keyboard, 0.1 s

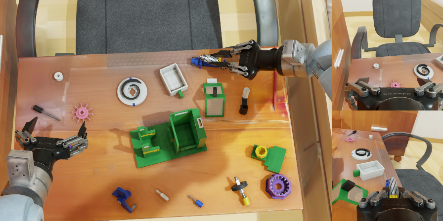R 114 1061 477, -84 49 24, 17 -17 97, 18. L -227 968 294, 9 60 79, 99 -2 -10, 104. Camera 1099, 0 95 31, 100 0 0

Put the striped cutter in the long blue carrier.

R> x14
